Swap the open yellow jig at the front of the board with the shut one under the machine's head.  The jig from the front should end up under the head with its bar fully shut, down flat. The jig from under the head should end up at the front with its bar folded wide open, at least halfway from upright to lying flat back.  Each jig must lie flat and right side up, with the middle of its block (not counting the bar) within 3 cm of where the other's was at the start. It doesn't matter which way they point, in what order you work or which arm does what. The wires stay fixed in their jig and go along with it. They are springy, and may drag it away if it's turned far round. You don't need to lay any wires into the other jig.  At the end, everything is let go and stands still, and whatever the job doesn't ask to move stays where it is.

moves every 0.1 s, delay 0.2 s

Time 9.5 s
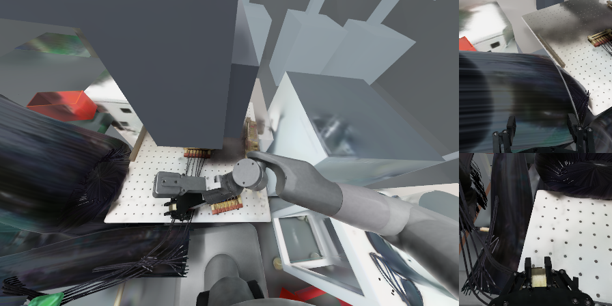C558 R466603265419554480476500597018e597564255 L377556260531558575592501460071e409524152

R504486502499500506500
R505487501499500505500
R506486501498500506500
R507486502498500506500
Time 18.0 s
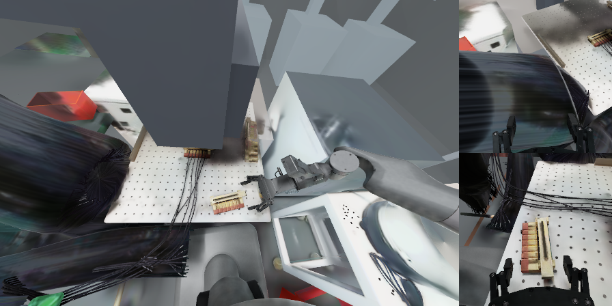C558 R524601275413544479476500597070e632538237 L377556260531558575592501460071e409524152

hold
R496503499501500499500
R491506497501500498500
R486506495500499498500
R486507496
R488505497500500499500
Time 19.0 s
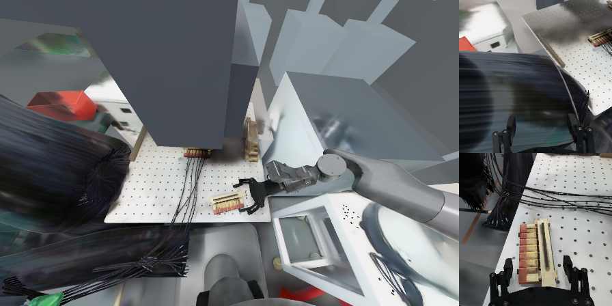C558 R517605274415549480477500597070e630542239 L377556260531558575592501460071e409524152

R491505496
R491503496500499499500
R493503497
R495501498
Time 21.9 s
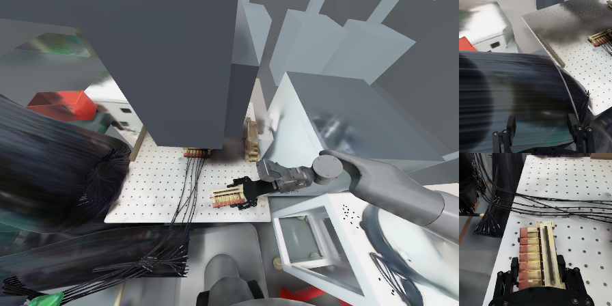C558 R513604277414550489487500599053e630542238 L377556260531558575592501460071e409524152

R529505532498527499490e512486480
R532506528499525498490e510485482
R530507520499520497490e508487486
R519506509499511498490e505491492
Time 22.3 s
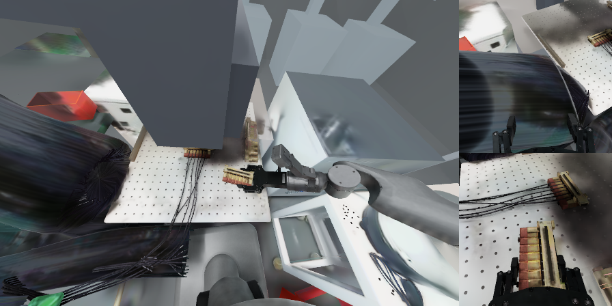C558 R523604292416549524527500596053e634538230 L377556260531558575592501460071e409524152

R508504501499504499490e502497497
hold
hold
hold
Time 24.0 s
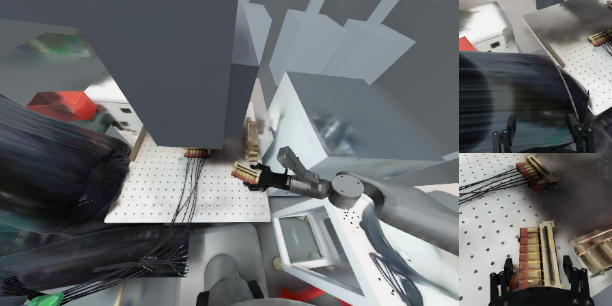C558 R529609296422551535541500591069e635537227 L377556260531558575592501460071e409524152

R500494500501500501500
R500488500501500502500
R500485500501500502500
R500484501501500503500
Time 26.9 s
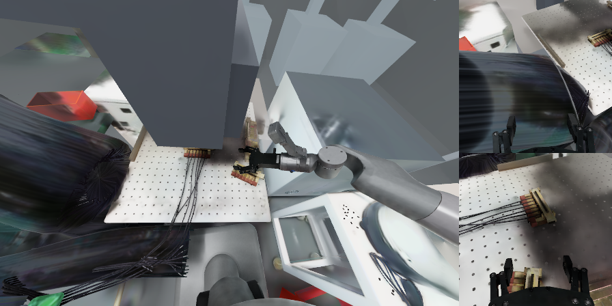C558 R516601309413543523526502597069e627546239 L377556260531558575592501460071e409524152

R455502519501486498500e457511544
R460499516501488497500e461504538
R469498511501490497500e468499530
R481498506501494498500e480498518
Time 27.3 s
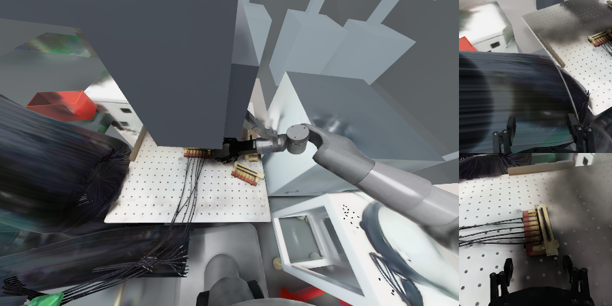C558 R499603317411544505507501600069e611554255 L377556260531558575592501460071e409524152

R492500502e492499507
R498502500
R500502499
hold
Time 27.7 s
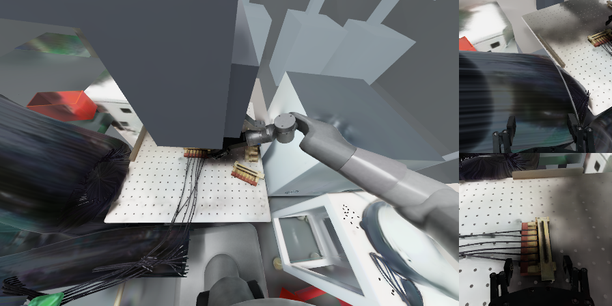C558 R492602320411546500500500600069e604553262 L377556260531558575592501460071e409524152

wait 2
R497507499
R496511499
R496513499
R496513499
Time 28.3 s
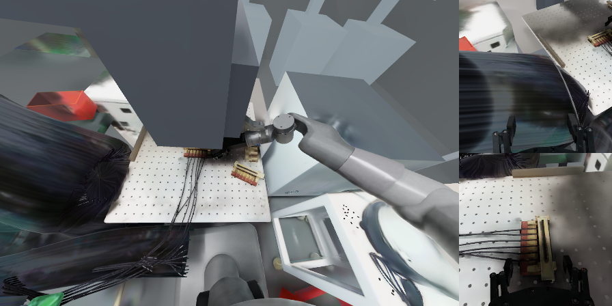C558 R491604320411546499499500600069e603554262 L377556260531558575592501460071e409524152

R496511499
R498509499
R500509499
R500507499500501500460
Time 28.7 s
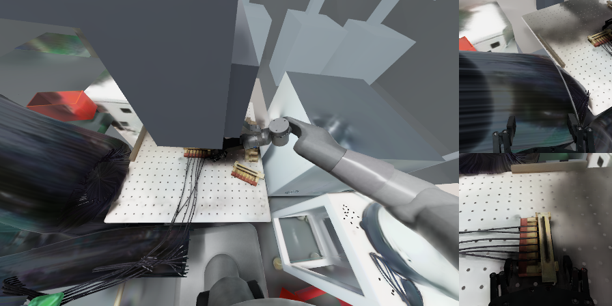C558 R490608320411546499499500600069e601555262 L377556260531558575592501460071e409524152

R500504499499501500460
R500501498499500500460
R500501499500500500460
R500501499500500500460
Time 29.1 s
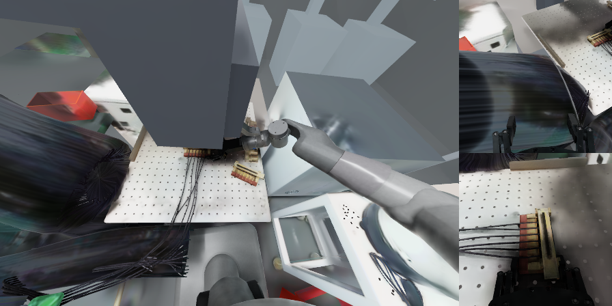C558 R490610320411546500500500600053e600556262 L377556260531558575592501460071e409524152

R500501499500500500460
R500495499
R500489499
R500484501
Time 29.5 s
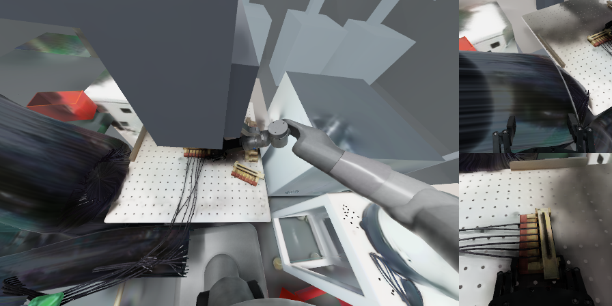C558 R490609319411546500500500600053e601555262 L377556260531558575592501460071e409524152

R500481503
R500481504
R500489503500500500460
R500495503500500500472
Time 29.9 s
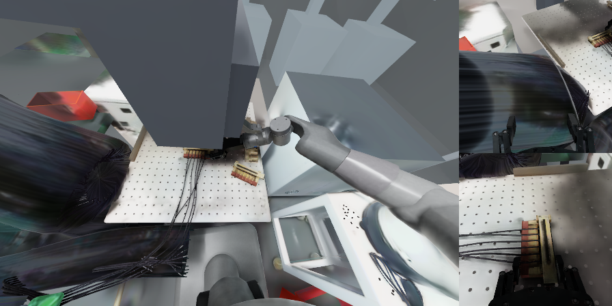C558 R490605318412547499499501600038e602554262 L377556260531558575592501460071e409524152

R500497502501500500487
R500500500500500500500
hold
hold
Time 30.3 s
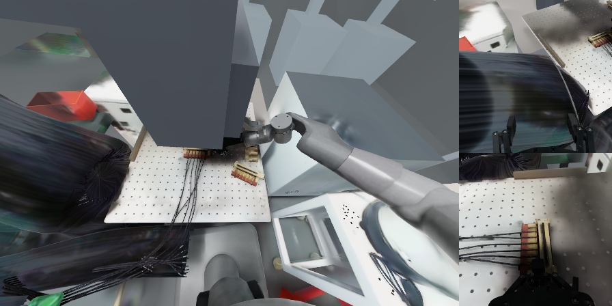C558 R490603319412547499499501600000e603554262 L377556260531558575592501460071e409524152

hold
R504500500501501500540
R507500499501501500540
R505501499500501500540
R502500501500501500540
R500499500500500501529
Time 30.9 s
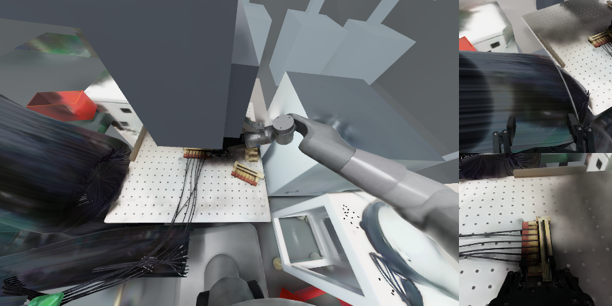C558 R491603318412547500500500600035e604553262 L377556260531558575592501460071e409524152

R500499500500500501515
hold
hold
hold
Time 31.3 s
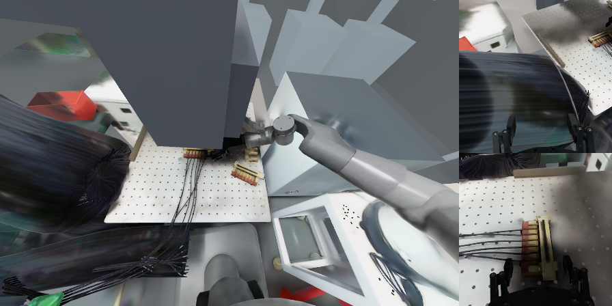C558 R491603318411546500500500600069e604554261 L377556260531558575592501460071e409524152

hold
R498505501
R497510501
R495513499
R495513498
R496510498
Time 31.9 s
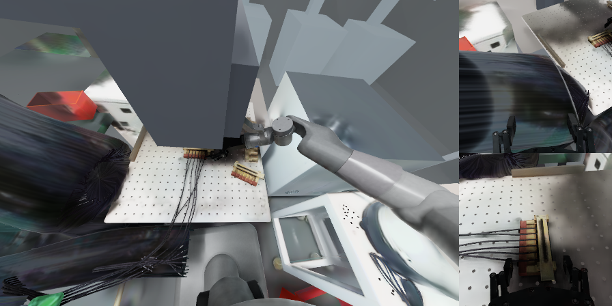C558 R491605319411546500501500600070e603554261 L377556260531558575592501460071e409524152

R498508499
R499508499
R499506499500500499460
R499503499500500499460
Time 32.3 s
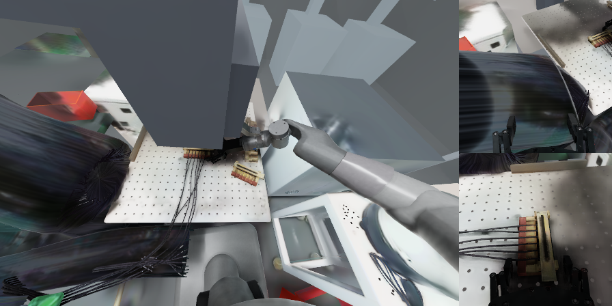C558 R490609319411546500501500600070e601556262 L377556260531558575592501460071e409524152

R499501499500500500460
R499501499500499500460
R499501499500499500460
R499501499500500499460
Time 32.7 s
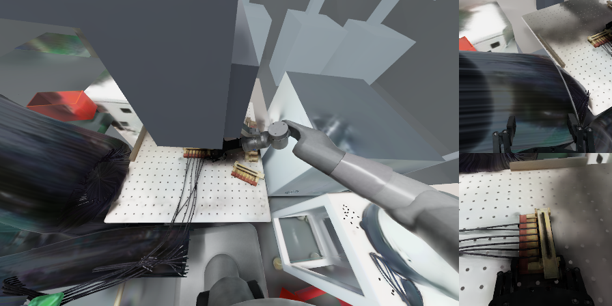C558 R490610319411546501501500600053e601556261 L377556260531558575592501460071e409524152

R500495499
R500489499
R500484502
R499481503
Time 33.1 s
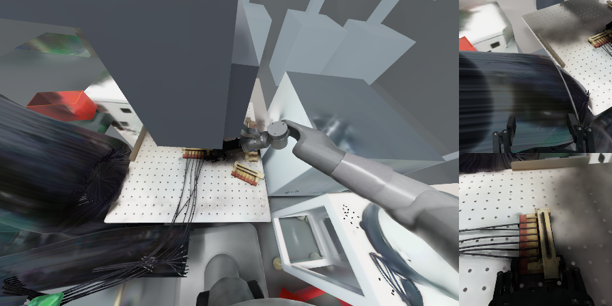C558 R490609318412547500500501600053e601556262 L377556260531558575592501460071e409524152

R500480503
R500486503
R500492503
R500496502
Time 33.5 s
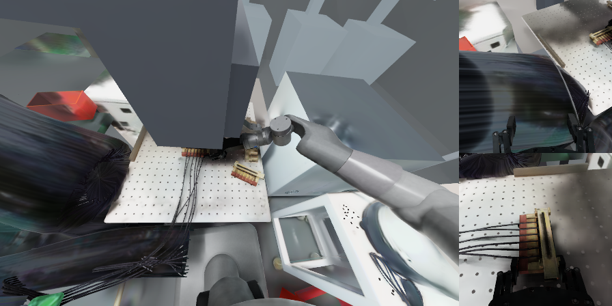C558 R490604318412548500500501600053e603554262 L377556260531558575592501460071e409524152

R500496502
R500496503
R500496502
R500497502
R500498501
hold
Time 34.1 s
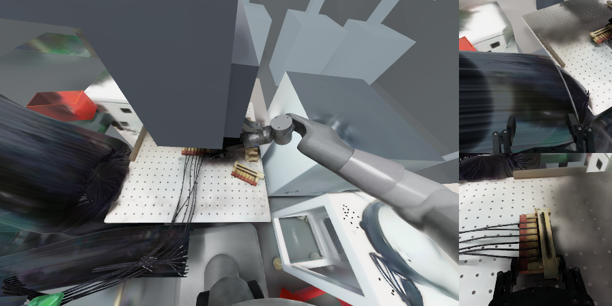C558 R490603318412547500500500600053e603554262 L377556260531558575592501460071e409524152

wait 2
R500500499e502500498
R503502495501503501490e508501494
R506505489501506501490e516501486
R510509479500508500490e523500480
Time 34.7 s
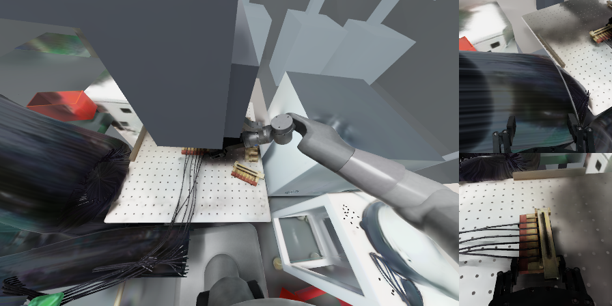C558 R490602319411546502502499600053e605554261 L377556260531558575592501460071e409524152

R512509472500510500490e527498475
R515508465500511500490e530495472
R516506459498511500490e530492471
R517503456497511499490e528489471
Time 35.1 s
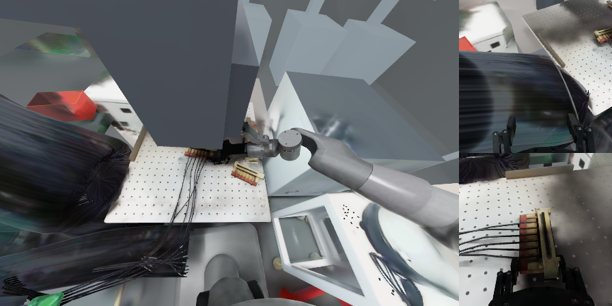C558 R494603312412545516517497599053e614552253 L377556260531558575592501460071e409524152

R517501456497510499490e526486473
R515498458496509499490e522485476
R514497463496508499490e518486480
R510497470497506499490e513488485
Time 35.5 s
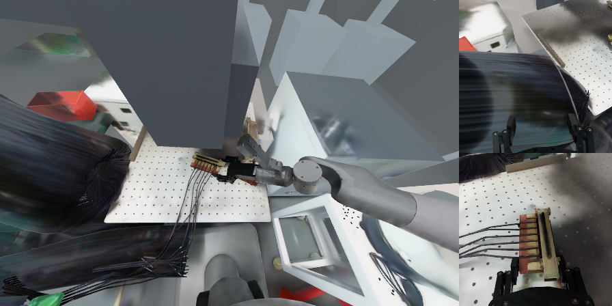C558 R501603298417547530533499594053e625548242 L377556260531558575592501460071e409524152

R506499480498503499490e508493491
R502500489e503497496
R501502495
R500502497
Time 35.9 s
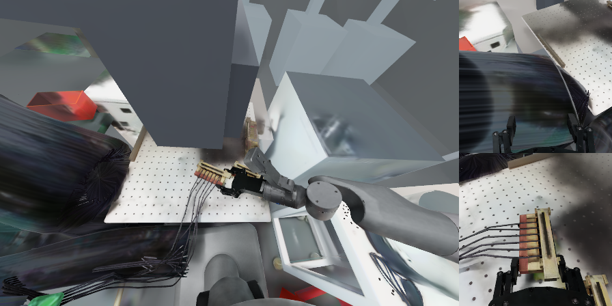C558 R505601288420548535541501591053e629543237 L377556260531558575592501460071e409524152

R499502497
R499501497
R500501497
R500501498
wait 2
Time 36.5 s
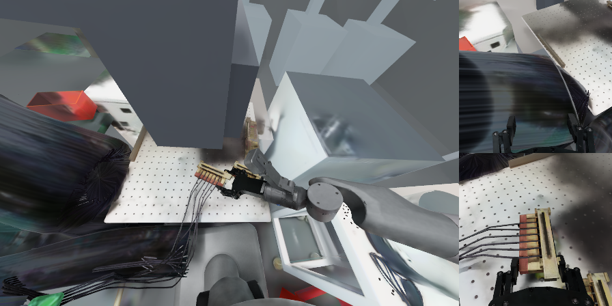C558 R505602288420549535541501591053e630543237 L377556260531558575592501460071e409524152

R504504494500501500490e502498497
R514512479502505500490e508492488
R525516460503509500490e514484479
R530513445501510501490e516478476
R528505446498509503490e513478480
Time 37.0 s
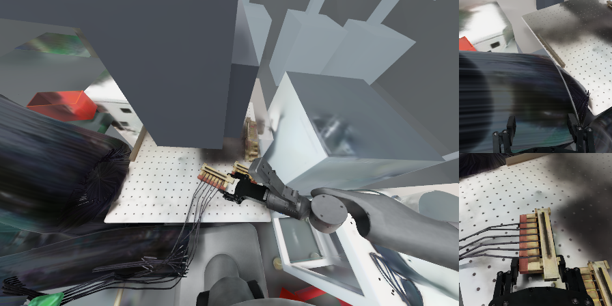C558 R509604283422547541546498589053e632541234 L377556260531558575592501460071e409524152

R519501461497507502490e509484487
R509501483498503500490e503493495
R501500495
hold
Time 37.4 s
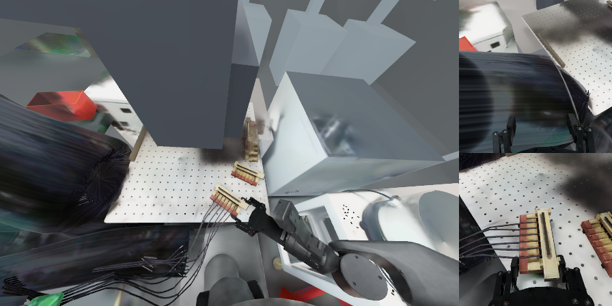C558 R519606266426545550556499583053e636534227 L377556260531558575592501460071e409524152

hold
hold
R500505499
R501510498499500499490
R501511498
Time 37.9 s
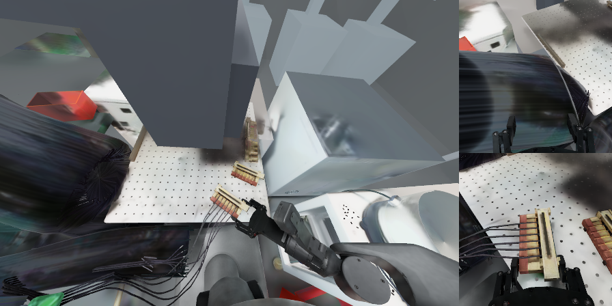C558 R519606266426545550556500583053e636534227 L377556260531558575592501460071e409524152

R500508499
R500505499499500500518
R499502500500500500518
R499501500500500500515
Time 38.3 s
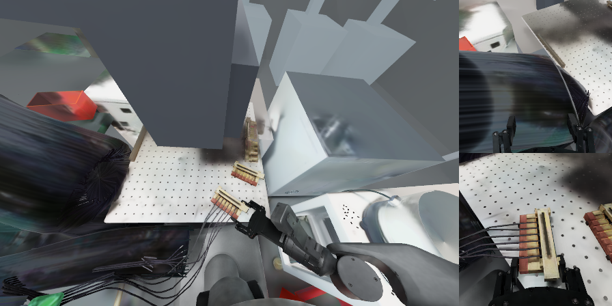C558 R519609265427546550556500583054e636535227 L377556260531558575592501460071e409524152

hold
hold
hold
hold
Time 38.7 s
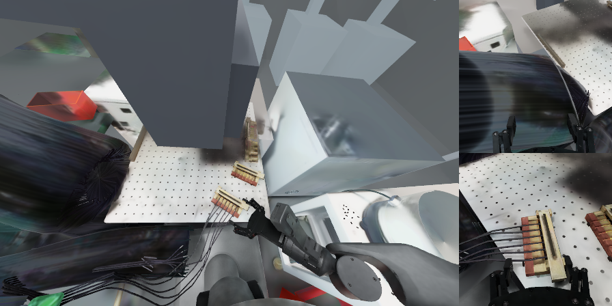C558 R519609265426546550556500583069e636535227 L377556260531558575592501460071e409524152

R501495500501500501500
R501488500502500502500
R501485500502500503500
R500485500502500503500
R500485500502500503500
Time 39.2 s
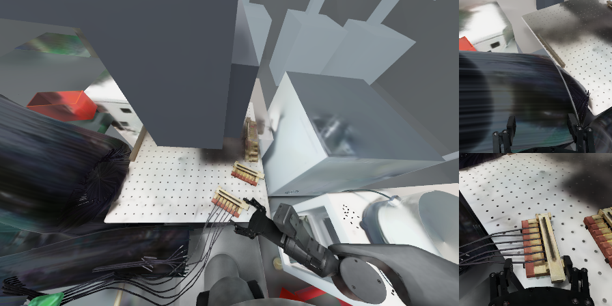C558 R519606265425544550556500583070e636534227 L377556260531558575592501460071e409524152

R500489500
R502491504501499502500
R503489507502499502500
R504487511503499502500
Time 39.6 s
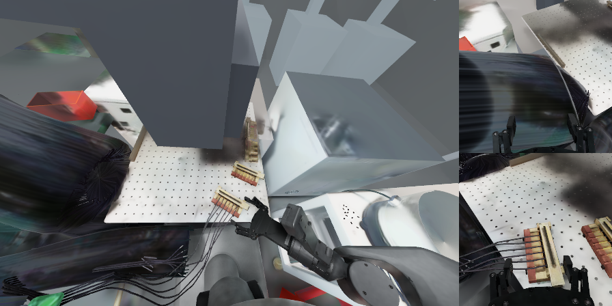C558 R519601265424540551556501583070e637531226 L377556260531558575592501460071e409524152

R503487510502499503500
R504487511503499503500
R504487510503499503500
R504488511502499503500
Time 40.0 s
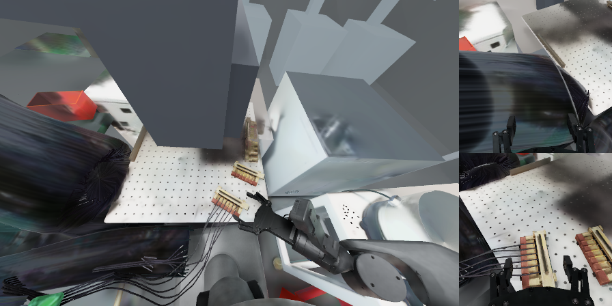C558 R520597268421536550554501584070e638528226 L377556260531558575592501460071e409524152

R504489510502499502500
R503493507
R501496504
R500497502
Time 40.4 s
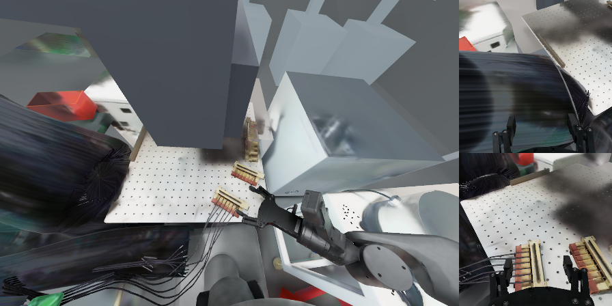C558 R521593271419532550553501585070e639525226 L377556260531558575592501460071e409524152

R500498501
R500498501
R500498501
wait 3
R502504505500499498500e500500501
R506515517500495494500e499500505
R513524534498493489500e498500509
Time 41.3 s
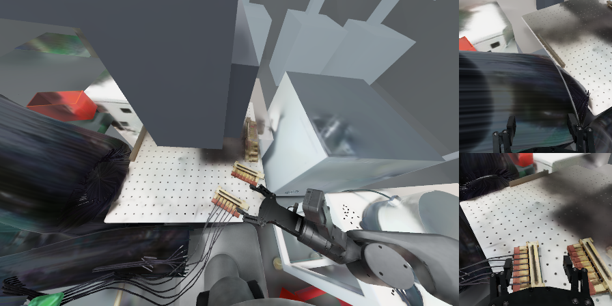C558 R521592272419532550553500585070e639524226 L377556260531558575592501460071e409524152

R519522549497493488500e498499511
R520509554496494490500e498498512
R519499549496497493500e498497511
R511493534498498497500e499498507
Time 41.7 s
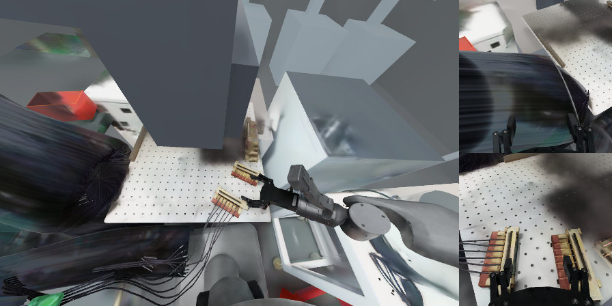C558 R527601285420546539543499590070e638523229 L377556260531558575592501460071e409524152

R504496515e499500503
R501499504
hold
hold
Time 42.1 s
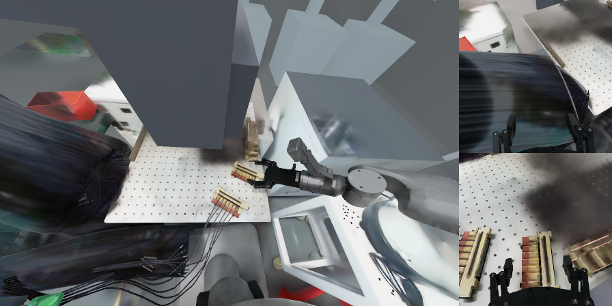C558 R531600296421551535541500591070e638523232 L377556260531558575592501460071e409524152

hold
R499507501
R497513502
R496515500
R496516500
R496516500
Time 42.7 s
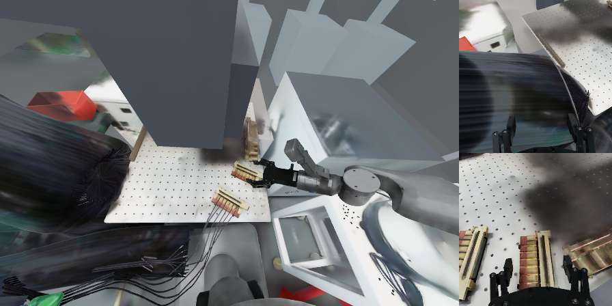C558 R530602297421551535541500591070e637525233 L377556260531558575592501460071e409524152

R497515500
R498512499
R499510498
R500506498500499500460
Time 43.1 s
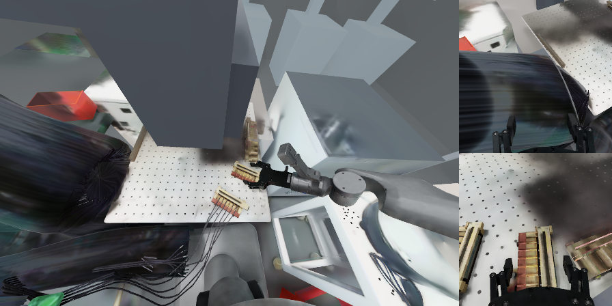C558 R529608297421551535541500591070e636529235 L377556260531558575592501460071e409524152

R500503498500499500460
R500501499500500500460
R500501499500500500460
R500501499500500500460
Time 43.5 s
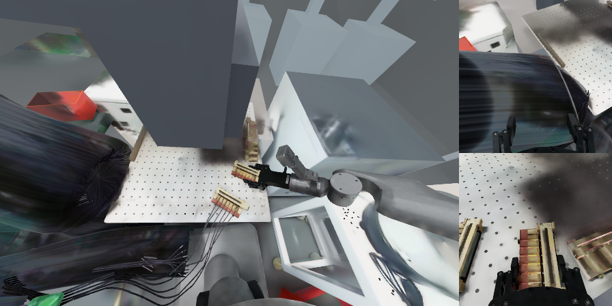C558 R529609297421551535540500592053e635530236 L377556260531558575592501460071e409524152

R500501499500500500460
R500495499
R500489499
R500485500
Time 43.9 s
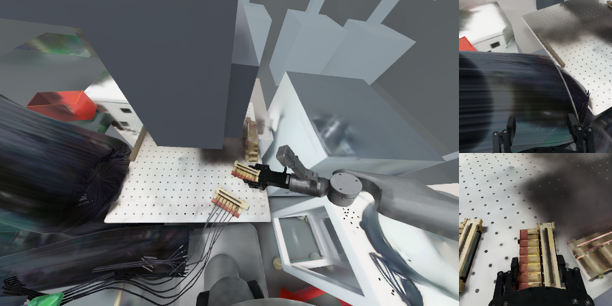C558 R529609297421551535540500592053e636529235 L377556260531558575592501460071e409524152

R499486503
R496488504
R493487505500498500490
R491485506
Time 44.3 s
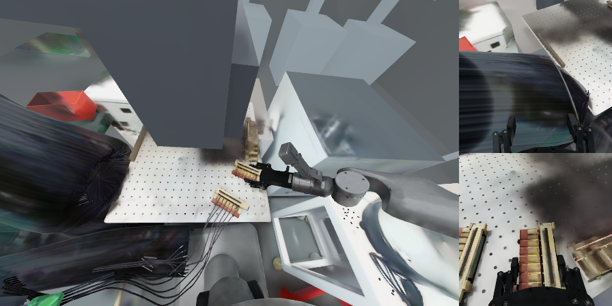C558 R529605296421551534540500592053e636527235 L377556260531558575592501460071e409524152

R491485506501498501490
R490485505501497501490
R490485506
R490484506501498500490
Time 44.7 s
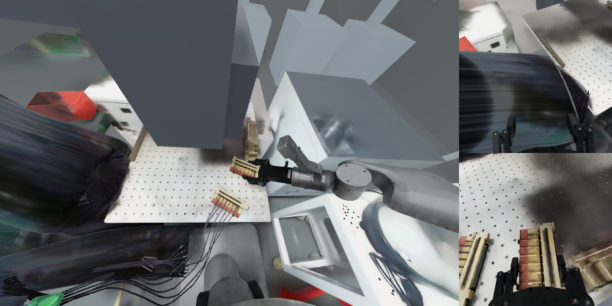C558 R526601298420551532538501593053e636527236 L377556260531558575592501460071e409524152

R490486505
R494490504
R497494502
R499497501
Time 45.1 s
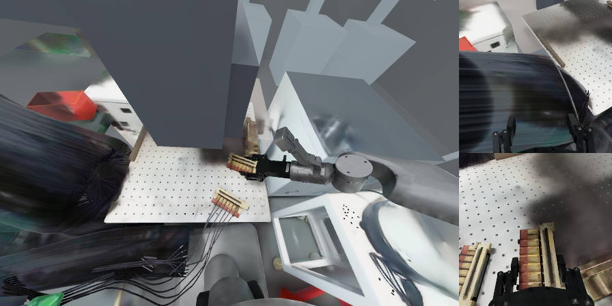C558 R523597300420552530536500593053e635528237 L377556260531558575592501460071e409524152

R499497501
R499497501
R499497501
R499498501
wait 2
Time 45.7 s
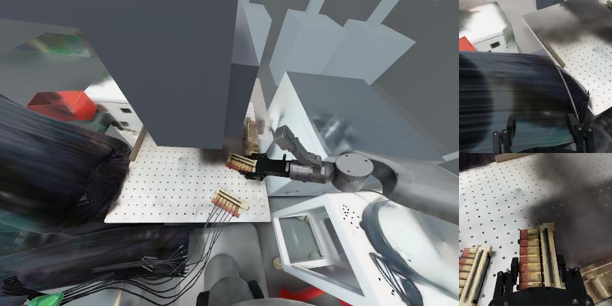C558 R522596300420551530535500594053e635528237 L377556260531558575592501460071e409524152

hold
R497501502500498501490e498503503
R491504509501496501490e493511511
R482509519502494501490e486521520
R472512526502491501490e477529529
R463513530502490500490e468533535
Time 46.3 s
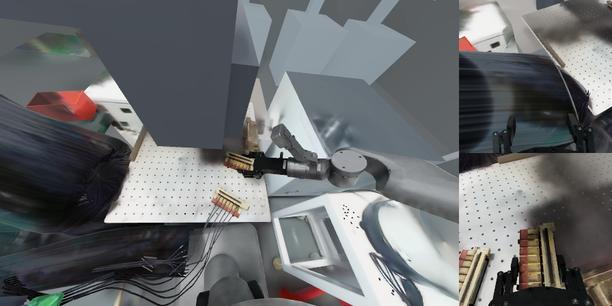C558 R520597302418550527531500595053e633531241 L377556260531558575592501460071e409524152

R456512531502489500490e460533537
R451510528501488500490e454531537
R450509524500489500490e450526535
R451506518499490500490e451519530
